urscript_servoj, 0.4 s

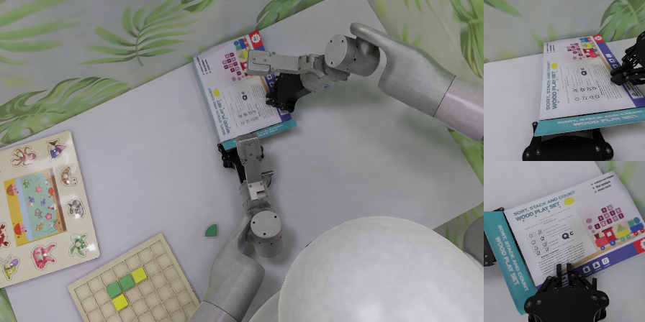R joints 39 47 -57 -86 24 39 41, 472 -155 51, 25 45 -86, 89 -45 2, 8. L joints -7 7 61 -82 -27 5 45, 433 -50 21, 90 -18 -41, -20 -98 0, 36. Camera 120 92 1124, 23 -11 -97, -44 -90 0
servoj([0.6849, 0.8245, -0.9882, -1.4992, 0.4155, 0.6845, 0.7069]) # right
rq_move(226) # right
servoj([-0.1191, 0.1272, 1.0727, -1.4270, -0.4655, 0.0924, 0.7861]) # left
rq_move(125) # left

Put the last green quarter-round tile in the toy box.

servoj([0.6802, 0.8207, -0.9991, -1.4935, 0.4130, 0.6878, 0.7137]) # right
rq_move(219) # right
servoj([-0.0251, 0.2354, 1.1040, -1.6205, -0.4529, 0.1428, 0.8295]) # left
rq_move(156) # left
